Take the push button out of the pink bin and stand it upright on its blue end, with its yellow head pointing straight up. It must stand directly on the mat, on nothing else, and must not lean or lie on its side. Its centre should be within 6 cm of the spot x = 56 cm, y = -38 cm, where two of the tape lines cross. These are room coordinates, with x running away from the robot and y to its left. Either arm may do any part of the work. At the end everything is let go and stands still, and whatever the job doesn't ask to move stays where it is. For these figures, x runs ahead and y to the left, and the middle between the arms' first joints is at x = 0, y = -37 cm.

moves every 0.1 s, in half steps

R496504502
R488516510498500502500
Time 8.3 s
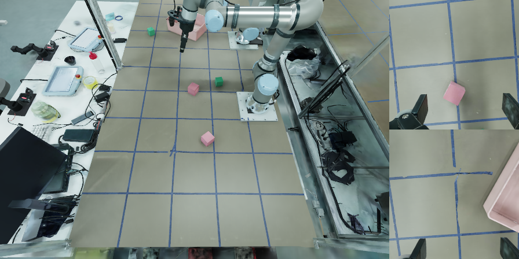C561 R496674595503600499506501600087 L486670477480598499507502600088

R474534524498502506500
R459556541496502510500
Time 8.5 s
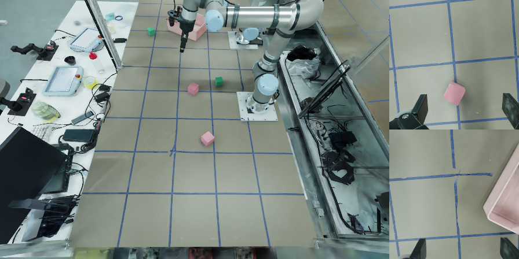C561 R495675596503600499507501600087 L486670477480598499507502600088

R443578561494504516500
R434598579492504520500
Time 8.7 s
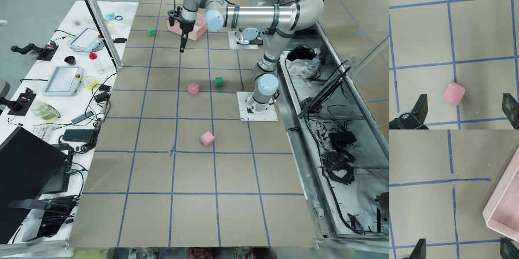C561 R491679599500600498507502600087 L486670477480598499507502600088

R428616597492506524500
R428630615493506528500
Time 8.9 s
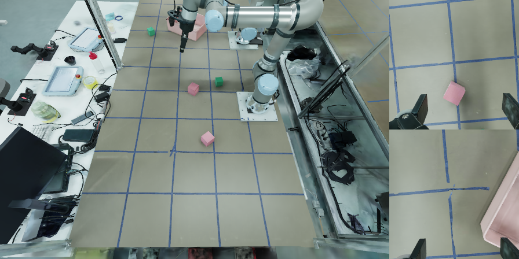C561 R487686604495600496508505600087 L486670477480598499507502600088

R432640629495506530500
R443646641497506532500
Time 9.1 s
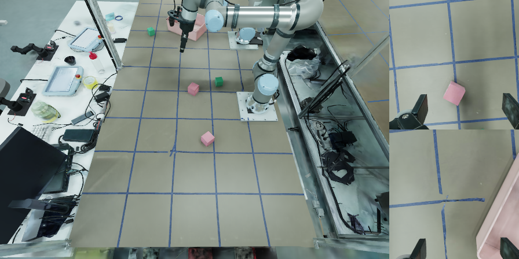C561 R483694612489599495509507599087 L486670477480598499507502600088

R457648649499506536500
R473644655501506536500
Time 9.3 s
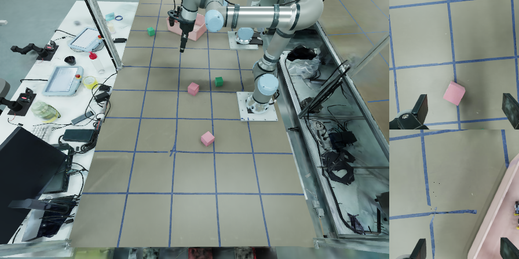C561 R479703621481598494510508599087 L486670477480598499507502600088

R491638654505506538500
R509628648507506538500
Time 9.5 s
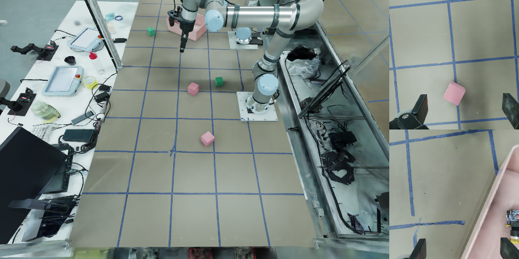C561 R478712630474596495511508599087 L486670477480598499507502600088

R523616640509506536500
R536602629511506534500
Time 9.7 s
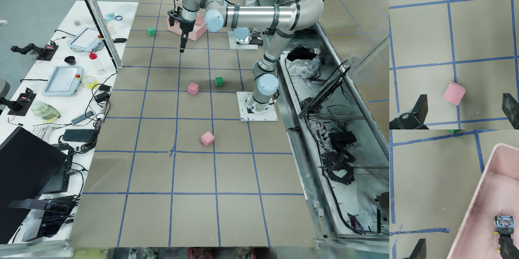C561 R479719639466594497511507599087 L486670477480598499507502600088

R546588615513506532500
R552572601515504530500
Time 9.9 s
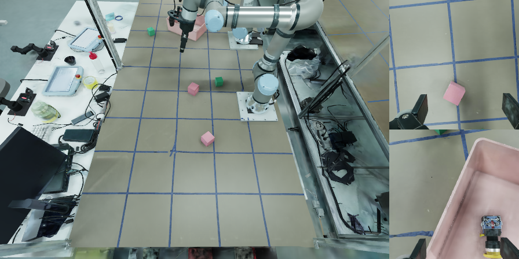C561 R482725646460592500512506599087 L486670477480598499507502600088

R554558583514504526500
R549546567512504522500
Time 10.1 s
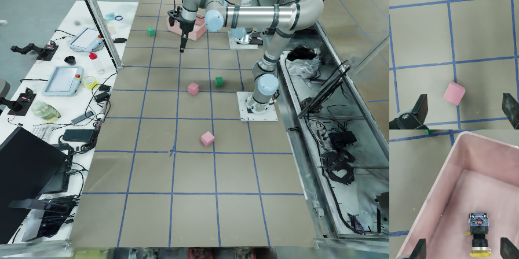C561 R485728651455589503513503599087 L486670477480598499507502600088

R543534551510502518500
R533522535508502512500
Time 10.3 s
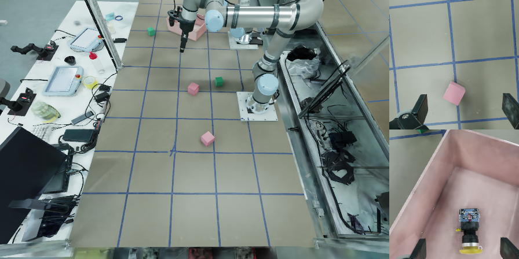C561 R487731655451587505513502599087 L486670477480598499507502600088

R522514522506502508500
R512508514
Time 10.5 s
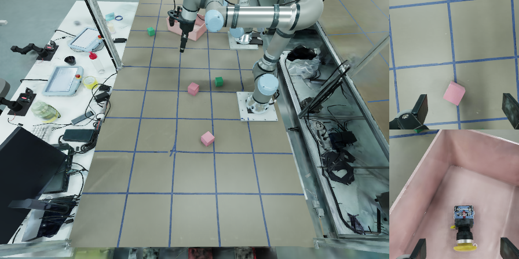C561 R489732656450586507514500599087 L486670477480598499507502600088

R506504506
R502502504
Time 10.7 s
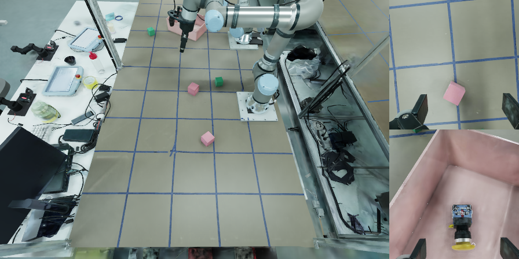C561 R489732657449586507514500599087 L486670477480598499507502600088

hold
hold
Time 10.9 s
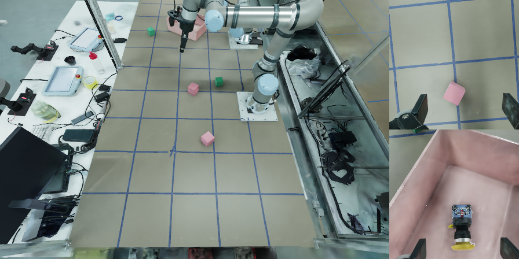C561 R489732657449586507514500599087 L486670477480598499507502600088

hold
R494510502500500500476
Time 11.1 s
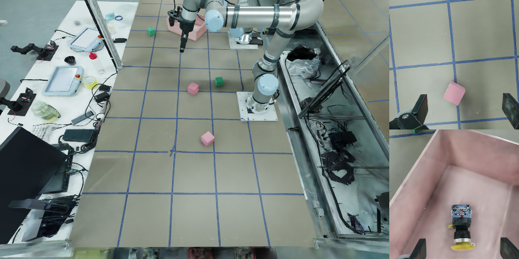C561 R489732657449586507514500599087 L486670477480598499507502600088

R486520502500500500476
R478528504500500500476
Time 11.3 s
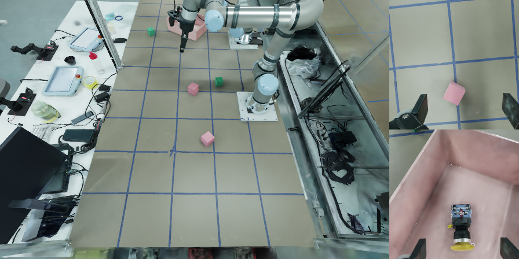C561 R489733657449586507514500599079 L486670477480598499507502600088

R472532505
R468534505500500500492
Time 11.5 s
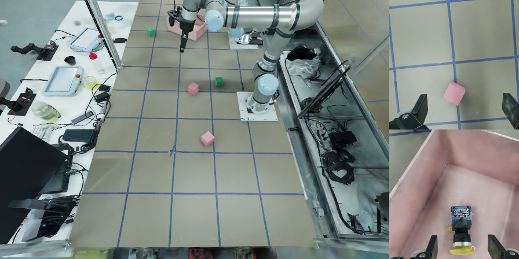C561 R488735657449586507514500599063 L486670477480598499507502600088

R468536505
R468536505
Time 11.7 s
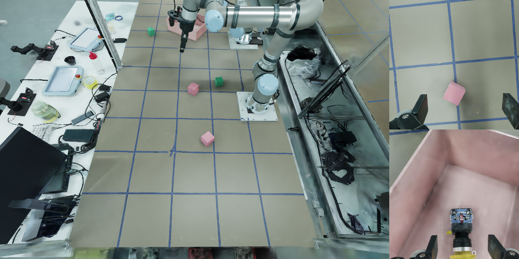C561 R486737658449586507514500599063 L486670477480598499507502600088

R468534505
R470536505
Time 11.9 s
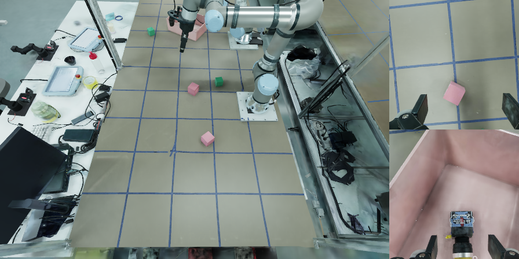C561 R484739658449586507514500599064 L486670477480598499507502600088

R470538503
R472540503
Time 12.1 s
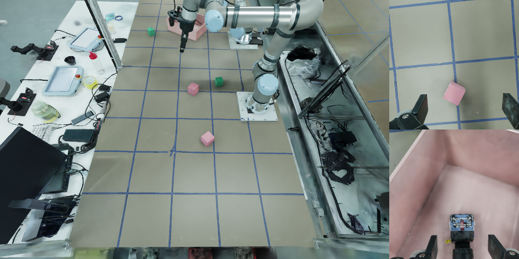C561 R482742659449586507514500599064 L486670477480598499507502600088

R472540503
R478532502
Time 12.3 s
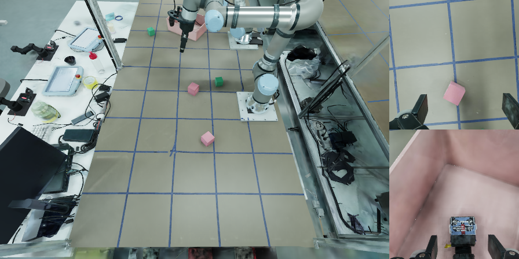C561 R481744659449586507514500599064 L486670477480598499507502600088

R480530500
R480526500
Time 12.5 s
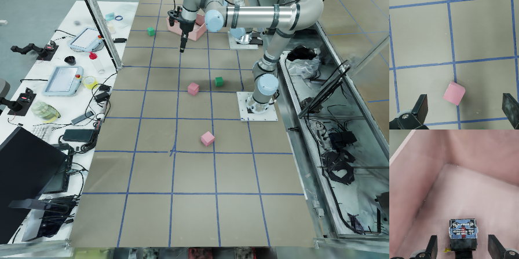C561 R480746659449586507514500599064 L486670477480598499507502600088

R484522500
R486518500
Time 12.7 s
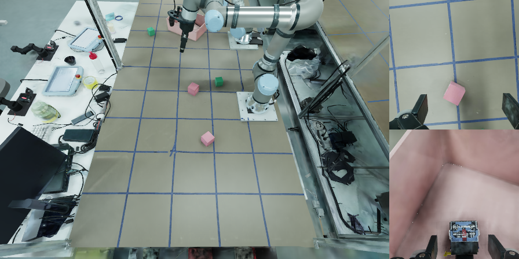C561 R479748659449586507514500599064 L486670477480598499507502600088

R490512500500500500460
R492506498500500500460
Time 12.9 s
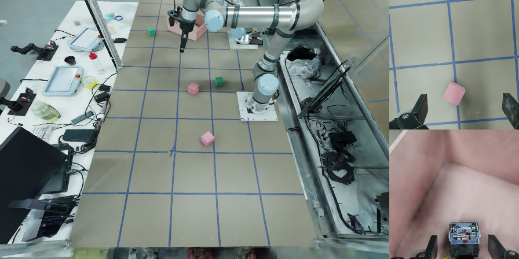C561 R478749659449586507514500599064 L486670477480598499507502600088

R494502498500500500460
R496500498
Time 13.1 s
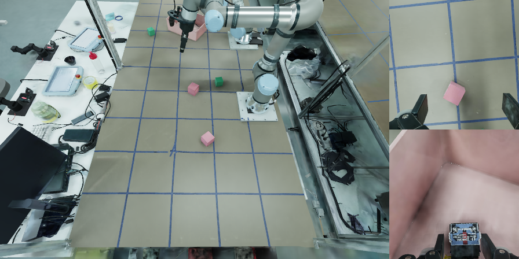C561 R478749659449586507514500599041 L486670477480598499507502600088

R498500498500500500460
R498500498500500500466
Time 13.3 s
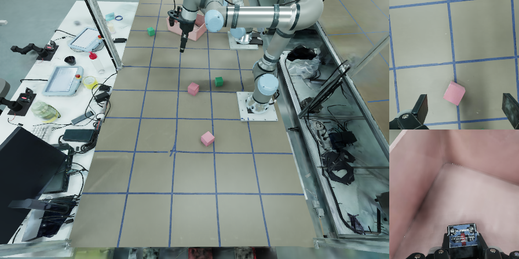C561 R478749659449586508514500599034 L486670477480598499507502600088

R498500498500500500466
R498500498500500500466
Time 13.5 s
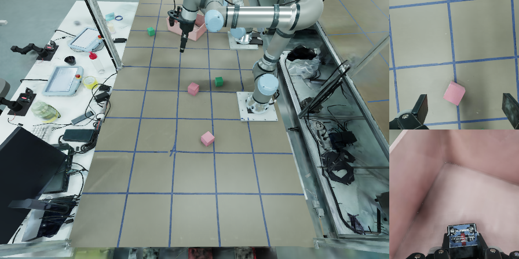C561 R478749659449586508514500599034 L486670477480598499507502600088

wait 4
R500486502
R500472502
R502440496498502498490
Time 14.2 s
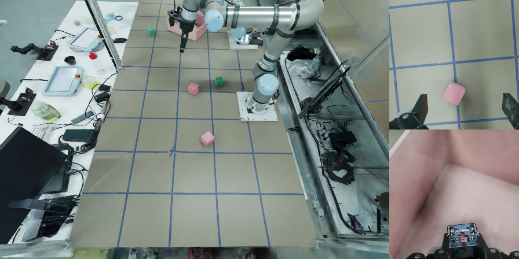C561 R478748659450586507514500599034 L486670477480598499507502600088

R500410490496504496490
R499388472490508486490
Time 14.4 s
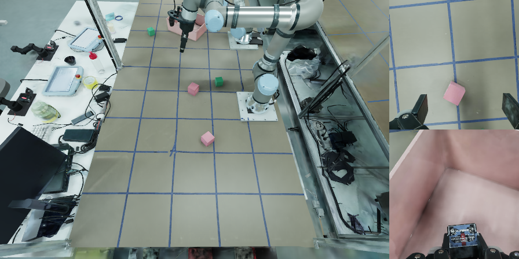C561 R478743658450587507515501599034 L486670477480598499507502600088

R501374454486514478490
R501372436479518468490
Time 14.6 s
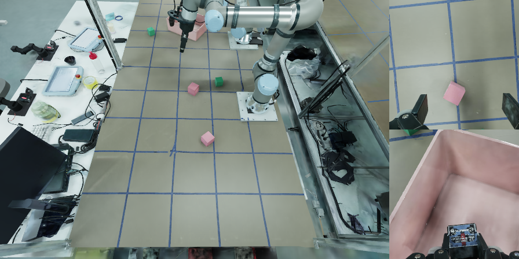C561 R477736656454589506517503598034 L486670477480598499507502600088

R503372422475522460490
R504382414471524457490
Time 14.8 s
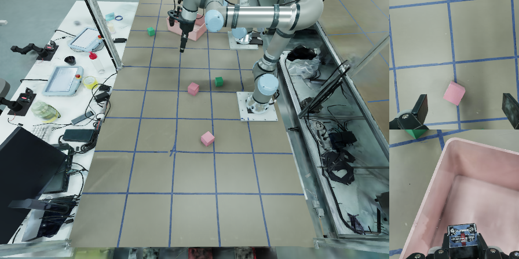C561 R477729652461592503522506597034 L486670477480598499507502600088

R504390408469526455490
R506406412471526457490
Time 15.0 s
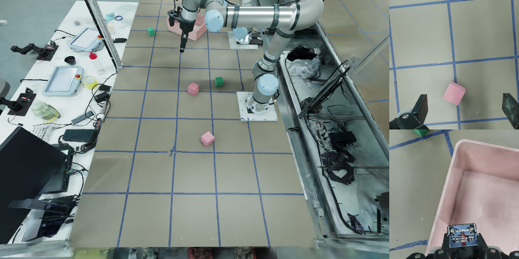C561 R477723646470595498528510595034 L486670477480598499507502600088

R504418418473524459490
R505438434479520466490
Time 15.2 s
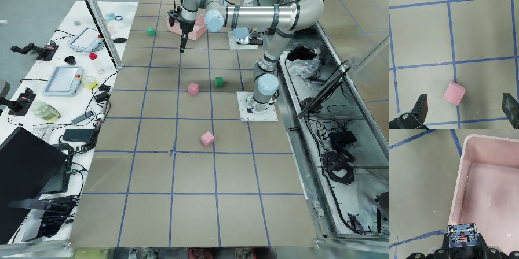C561 R478718641479597494534513593034 L486670477480598499507502600088

R503452448484514474490
R503470466490510484490
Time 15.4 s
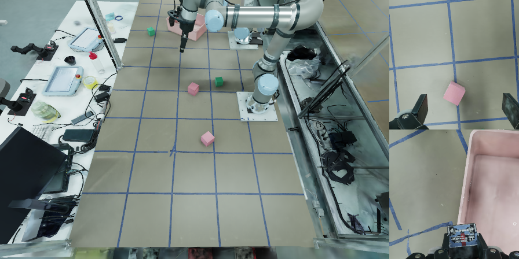C561 R478715638484598491538514591034 L486670477480598499507502600088

R502482480494506490490
R502490490496502496490
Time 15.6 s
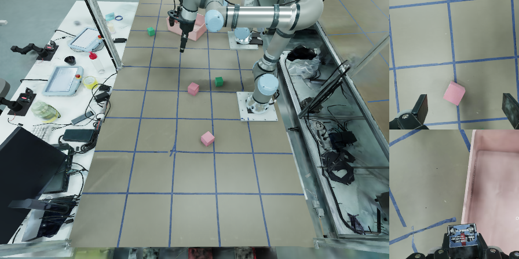C561 R478713636486599490540515591034 L486670477480598499507502600088

R500494496
hold
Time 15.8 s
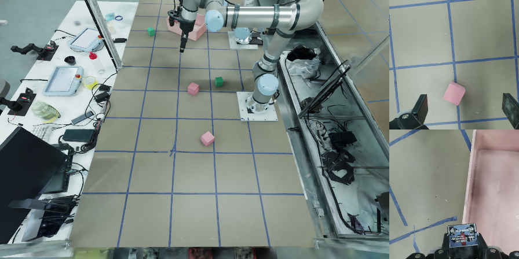C561 R478713636487599489540515590034 L486670477480598499507502600088

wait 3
R494506486496502496490
R479520444486504488490
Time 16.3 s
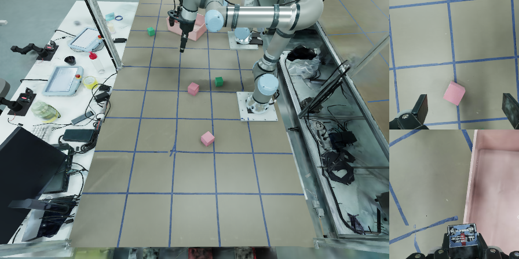C561 R478713635487599489540516590034 L486670477480598499507502600088

R458544381472508477490
R440570303455512459490
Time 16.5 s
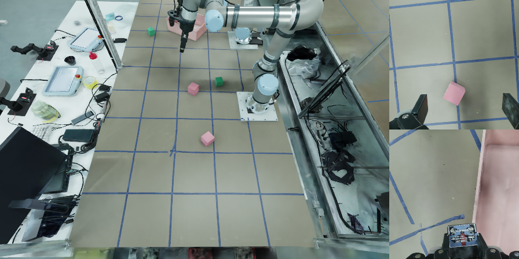C561 R476715630491598484542519589034 L486670477480598499507502600088

R435596229443518441490
R450580269453516449490
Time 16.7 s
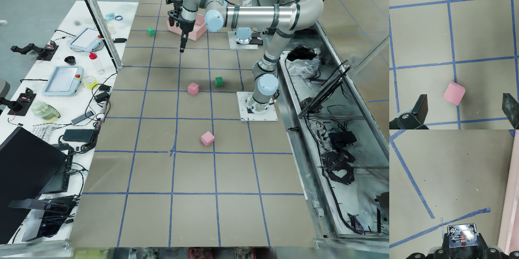C561 R471720616500596473546524585034 L486670477480598499507502600088

R461594225451522433490
R478570294465516449490
